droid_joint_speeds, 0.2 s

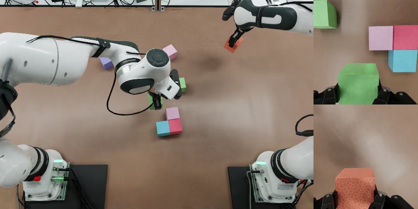R joints 12 17 1 -111 1 129 -36, 591 -379 170, -1 1 -100, 76 -65 -2, 57. L joints -35 18 -28 -119 14 133 10, 278 17 143, 0 2 -100, -99 -13 -1, 59. Camera -86 7 1022, 36 1 -93, 1 -100 0

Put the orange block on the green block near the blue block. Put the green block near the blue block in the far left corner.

[0.04, -0.06, 0.01, -0.07, -0.01, 0.01, 0.10, 0.81, -0.07, 0.04, 0.02, -0.01, 0.02, 0.05, -0.08, 0.79]
